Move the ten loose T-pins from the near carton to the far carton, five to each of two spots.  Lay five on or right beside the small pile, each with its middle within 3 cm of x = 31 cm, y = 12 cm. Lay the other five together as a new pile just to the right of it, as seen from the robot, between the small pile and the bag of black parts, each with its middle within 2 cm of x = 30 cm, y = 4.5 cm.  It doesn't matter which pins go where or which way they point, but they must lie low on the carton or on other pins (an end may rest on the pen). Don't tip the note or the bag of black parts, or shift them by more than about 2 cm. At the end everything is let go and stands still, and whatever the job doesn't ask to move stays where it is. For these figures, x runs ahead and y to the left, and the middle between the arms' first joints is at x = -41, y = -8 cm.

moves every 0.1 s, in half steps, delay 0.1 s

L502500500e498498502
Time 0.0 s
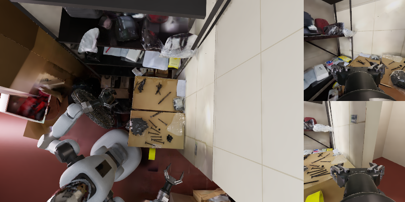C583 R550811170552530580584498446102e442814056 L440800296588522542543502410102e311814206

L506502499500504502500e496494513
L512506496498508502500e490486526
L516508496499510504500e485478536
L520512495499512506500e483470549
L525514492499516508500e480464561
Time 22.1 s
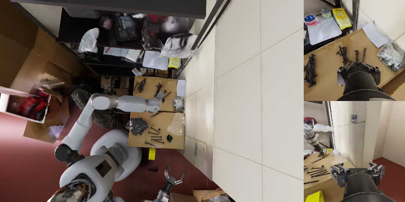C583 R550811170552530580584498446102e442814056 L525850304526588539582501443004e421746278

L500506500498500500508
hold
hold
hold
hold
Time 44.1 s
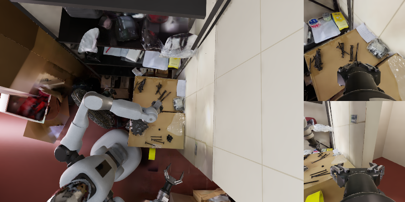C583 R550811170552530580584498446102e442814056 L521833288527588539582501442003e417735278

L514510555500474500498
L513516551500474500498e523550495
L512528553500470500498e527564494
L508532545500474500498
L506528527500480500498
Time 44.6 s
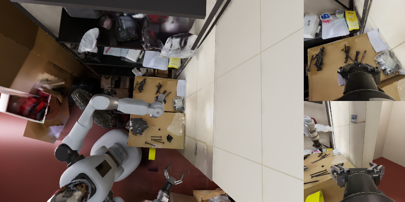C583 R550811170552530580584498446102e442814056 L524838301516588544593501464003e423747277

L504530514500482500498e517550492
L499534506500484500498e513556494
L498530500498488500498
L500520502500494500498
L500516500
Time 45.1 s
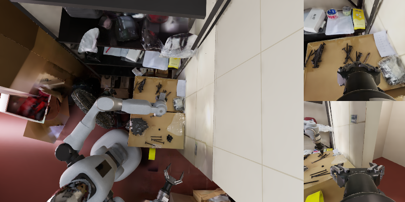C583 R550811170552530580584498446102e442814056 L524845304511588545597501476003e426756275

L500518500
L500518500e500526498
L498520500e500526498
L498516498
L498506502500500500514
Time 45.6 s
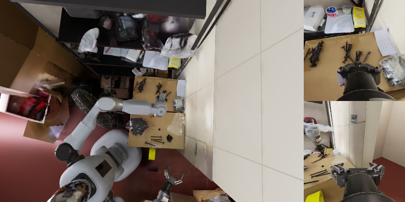C583 R550811170552530580584498446102e442814056 L524849304511588546597500477003e427760275

L500504502500500500511
L500506500500500500508
L500504500
hold
hold
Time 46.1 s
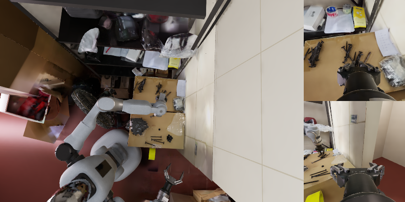C583 R550811170552530580584498446102e442814056 L524849304511588546597500477013e427760275

hold
hold
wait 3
L499476496500510500500
L499450494500520500500
L497432464500530500500
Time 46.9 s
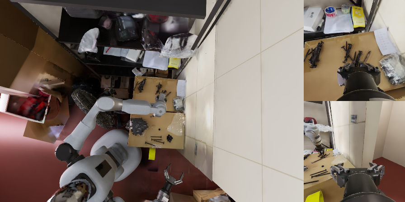C583 R550811170552530580584498446102e442814056 L524847303512589545596501472013e425759276

L492434430500538500500
L490454415500538500500
L489468423500534500500
L488478431500530500500
L488480431500528500500
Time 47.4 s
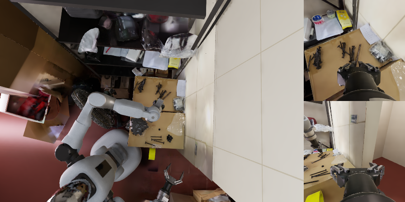C583 R550811170552530580584498446102e442814056 L522835288524589540584501446013e416751281

L488484427500530500500
L490486429500528500500
L486486431500526500500
L488486427500528498500
L488488431500528498500e486478504
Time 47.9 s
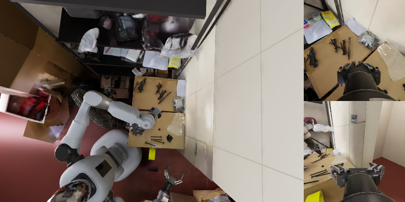C583 R550811170552530580584498446102e442814056 L519832271533589533569501428013e412748283

L486492431500528500500e492478501
L482494432502528502500
L483496434500528502500
L484496432500528500500
L486494431500528500500
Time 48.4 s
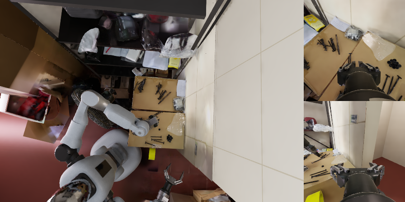C583 R550811170552530580584498446102e442814056 L516830253540588523549500413013e410745284

L486494429500528500500
L486494431500528500500
L484498428500528500500
L486498431500526500500
L486502431500528500500e513478492
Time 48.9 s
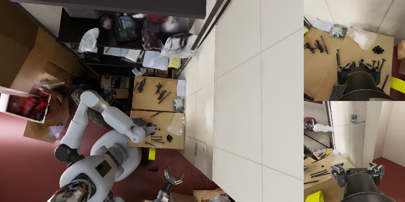C583 R550811170552530580584498446102e442814056 L513829236545588513527500404013e410744283

L489506437500526500500e513474490
L485512450502522502500
L486512462502516502500
L490514469500514500500
L491518477500512500500e509478491
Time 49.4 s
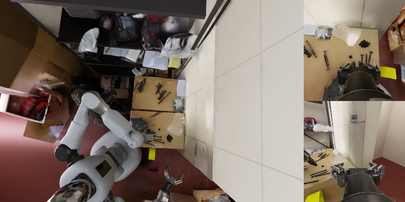C583 R550811170552530580584498446102e442814056 L511830222547588504508501400013e413741282

L490520483500508502500e508470489
L495512491502508502500
L495512491500506502500
L495512491500506500500
L495514491500506500500e509476491
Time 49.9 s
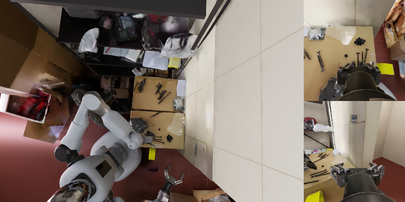C583 R550811170552530580584498446102e442814056 L511834218547588501501500400013e415738280

L492514489500506502500e510468486
L495506497
L498504500
hold
hold
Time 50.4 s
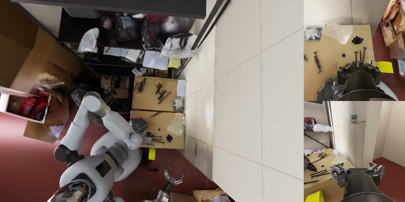C583 R550811170552530580584498446102e442814056 L510836216547588499498500400013e416735279

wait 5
L500506502
L500512502
L500516500
L498518498e509486491
L500518500e510482488
L500510502
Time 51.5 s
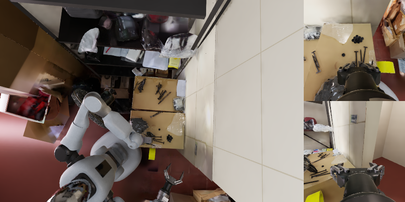C583 R550811170552530580584498446102e442814056 L510839216547588499498500400013e417735278

L500506502
L500506500
L498508500
L498510498e507486493
L498510498e509484491
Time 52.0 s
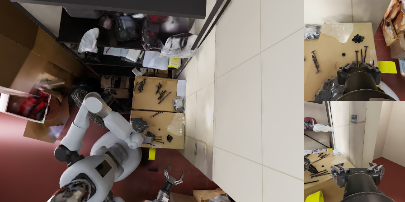C583 R550811170552530580584498446102e442814056 L510840216547588500498501400013e418734277

L498510500
L496512501
L500500500500500500500
L500500500
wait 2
L498500500500500500487
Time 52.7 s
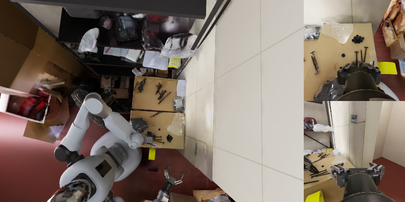C583 R550811170552530580584498446102e442814056 L511840216548588499498501400013e419732276

L498500498500500500487
L498500498500500500494
hold
L500476500
L500452500
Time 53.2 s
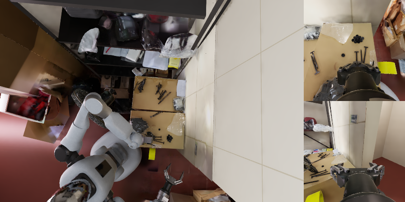C583 R550811170552530580584498446102e442814056 L511840216548588499498501400003e419731276

L504458499e491464493
L504484499e499480492
hold
hold
hold
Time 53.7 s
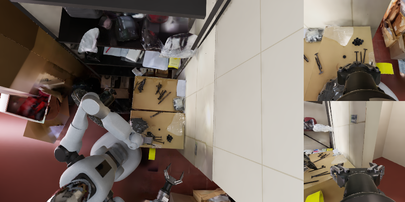C583 R550811170552530580584498446102e442814056 L511834216548588500498501400003e417726275

hold
L503488520500490500498
L506474540500480500498
L513470561500474500498
L516476568500472498498
L515482564502474498498
L512492567500472500498
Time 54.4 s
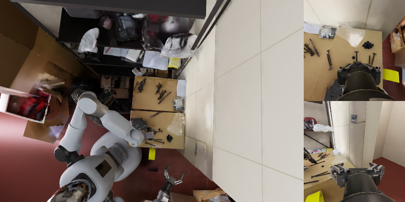C583 R550811170552530580584498446102e442814056 L512830228547588508517500401003e414725276

L514498571500470500498
L512500571500474500498
L509502565500474500498e492528515
L510504573500470500498e492536517
L513504561498474500498
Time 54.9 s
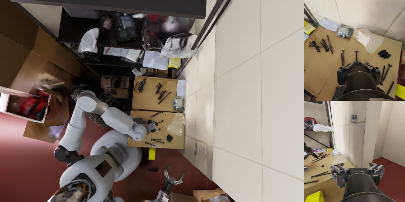C583 R550811170552530580584498446102e442814056 L515830246543588520540501408003e412727278

L513502565500474500498
L512504571500470500498
L511506565500474500498e498544514
L510506567500474500498e496554517
L512506569498470498498
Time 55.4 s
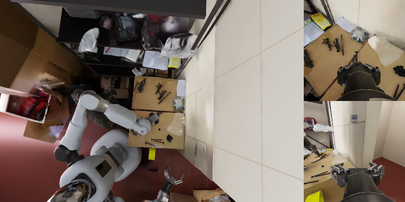C583 R550811170552530580584498446102e442814056 L517831262537588529561501421003e412734280

L513502565500472498498
L511506565500474500498e507542505
L512508567500472500498e509552507
L509508565498472500498
L512504567500472500498
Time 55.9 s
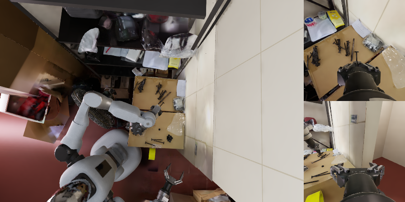C583 R550811170552530580584498446102e442814056 L519833279528588537578501438003e414743281

L512506571500472500498
L509508565500474500498e516536496
L509514565500472500498e520542495
L511522563498470498498
L509522561500472500498
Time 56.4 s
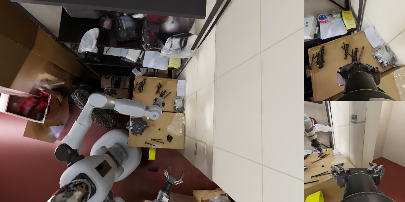C583 R550811170552530580584498446102e442814056 L522836295519589543591501458003e419750280

L504530542500476500498
L503536518500482500498
L497536508498486500498
L497528507500488500498e511532492
L497516507500492500498e505526495
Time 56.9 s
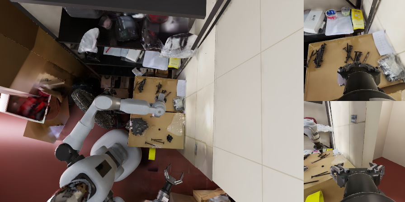C583 R550811170552530580584498446102e442814056 L523843303512588545597500474003e424755277

L500516498
L502512500
L500516500
L500516500
L498516502
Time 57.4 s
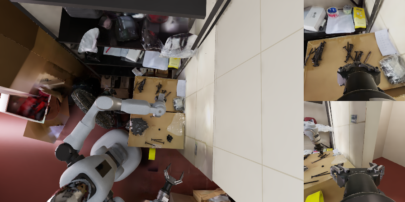C583 R550811170552530580584498446102e442814056 L523846303511589545597500476003e425759276

L498512500
L500508500500500502514
L500506500500500502508
L498506500500500500505
L496504501
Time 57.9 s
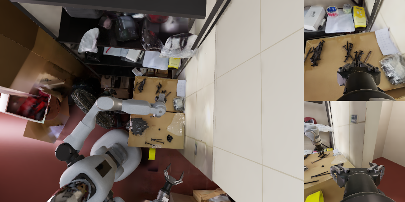C583 R550811170552530580584498446102e442814056 L523848303511589545597501476011e425760276

hold
hold
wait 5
L500478500500508500500
L500456498500516500500
L492440473500526500500
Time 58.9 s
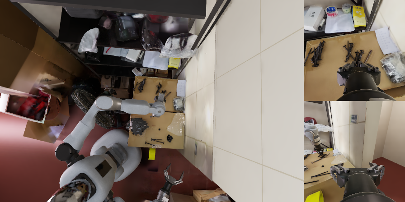C583 R550811170552530580584498446102e442814056 L522847303512589545596501473011e423759277

L484440444500534498500
L478454428500534498500
L475466427500532500500
L483478440500526500500
L482482444500524500500
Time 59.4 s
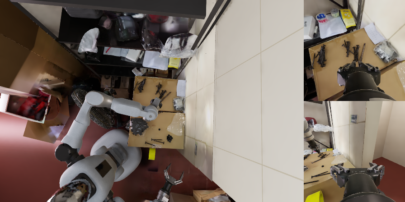C583 R550811170552530580584498446102e442814056 L517836291522589540586501450011e412751283

L475482439500526500500
L480484444500524498500
L480488442500524498500e475476508
L475492437500528500500e475476508
L476494445500524502500
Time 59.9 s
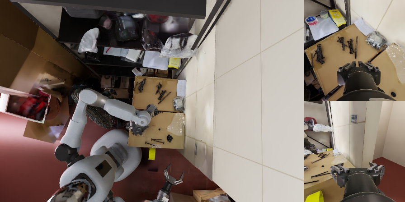C583 R550811170552530580584498446102e442814056 L511833277531588535574500433011e405748286

L477500449500520500500
L479502452500520500500
L479504454500520500500
L487502464500516500500
L488506473500512500500
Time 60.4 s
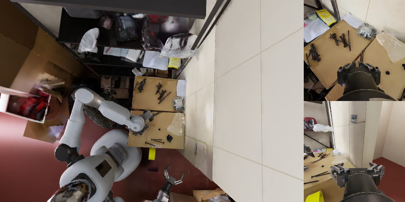C583 R550811170552530580584498446102e442814056 L506833265536589529561500421011e400747287

L491508481500510500500
L492510483500508500500
L494510485500508500500
L494510487500506502500
L492510489500506502500
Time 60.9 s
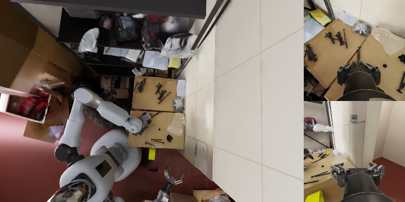C583 R550811170552530580584498446102e442814056 L504835260539588526555500416011e398747288

L494510487500506500500
L494508489
L497504494
hold
hold
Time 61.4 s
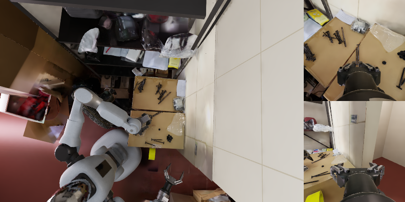C583 R550811170552530580584498446102e442814056 L503837258539589525553501415011e398748288

hold
L500506500
L500512498
L500516498
L502516498
L502516500
L502510500e508490497
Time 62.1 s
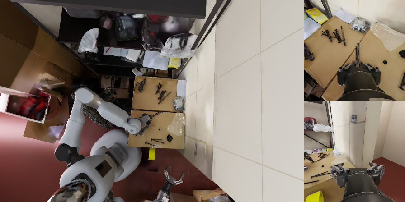C583 R550811170552530580584498446102e442814056 L503840258539588525552501415011e399749288

L502506500e508486497
L502502502
L500506500
L502506500
L502508500
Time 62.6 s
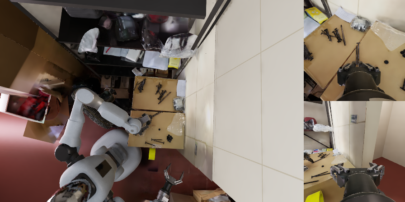C583 R550811170552530580584498446102e442814056 L504842258540588525553501415011e400748287

L500510498
L496512499
L500500500500500500500
hold
hold
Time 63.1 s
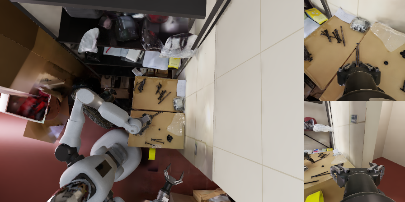C583 R550811170552530580584498446102e442814056 L504842258540588525552500415011e400748287

hold
L500500500500500500490
L500500500500500500490
L500498500500500500495
hold
L500474500
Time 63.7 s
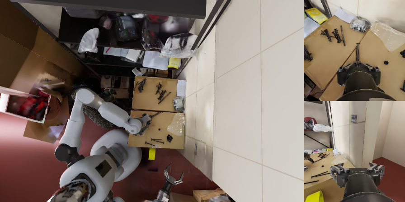C583 R550811170552530580584498446102e442814056 L504842258540588525553500415003e400748287

L500450500
L506458501
L506484501
hold
hold
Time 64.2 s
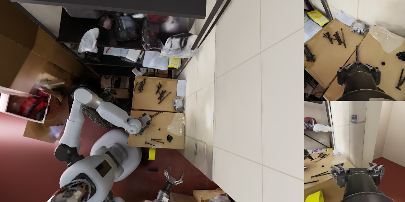C583 R550811170552530580584498446102e442814056 L504836258540588525552500415003e399745287

L502490516500490500498
L503482532500480500498
L510474553500470498498
L512476567500462498498
L513484575502460500498
L513492575502460500498
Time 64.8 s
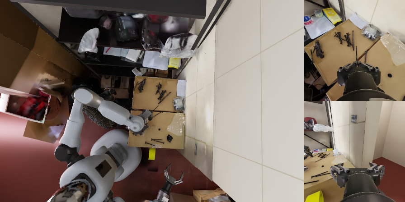C583 R550811170552530580584498446102e442814056 L504833270532588534571501430003e400745287

L511496547500476498498
L508502545500476498498
L506504560500466500498
L506502546500478500498
L509502547500476498498
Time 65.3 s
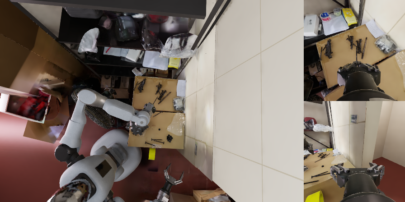C583 R550811170552530580584498446102e442814056 L506832284522588541587501451004e405745285

L506506560498466500498
L506504544500476500498
L507504548500476498498
L506512560500466500498
L504508546500476500498
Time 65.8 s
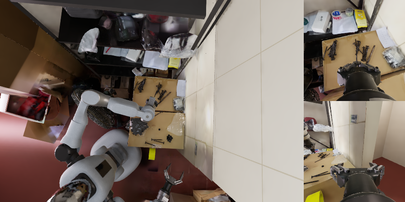C583 R550811170552530580584498446102e442814056 L507834296512588545596501472004e410747284

L506510546500476500498e521524493
L506516558500466500498e533532487
L504512544500474500498
L504518540500476498498
L506526542500472498498
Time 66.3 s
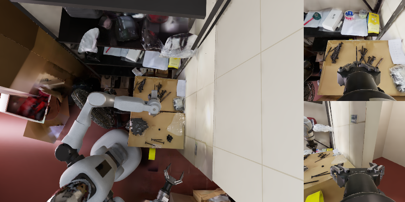C583 R550811170552530580584498446102e442814056 L507837308501588547600501495004e416752281

L501528536500476500498
L499526520500478500498
L499530508500480500498
L500532502498484500498
L498522502500488500498e513528490
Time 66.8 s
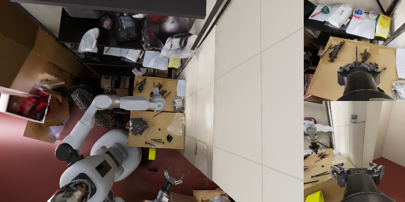C583 R550811170552530580584498446102e442814056 L508845313493588546599500514004e423757277

L498516502500494500498e505524495
L501516496
L502514500
L502514500
L502516500
